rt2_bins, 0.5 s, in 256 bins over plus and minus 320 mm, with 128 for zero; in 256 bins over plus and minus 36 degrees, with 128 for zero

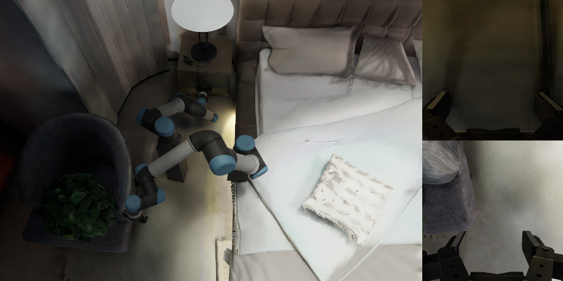R -563 248 666, -10 13 -99, -3 -99 -13, 55. L 822 217 139, 93 13 -34, -14 99 0, 85. Camera -804 -236 2303, 45 11 -89, 23 -97 0

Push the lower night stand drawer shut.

0 128 128 128 128 128 128 90 129 128 128 128 128 128 0
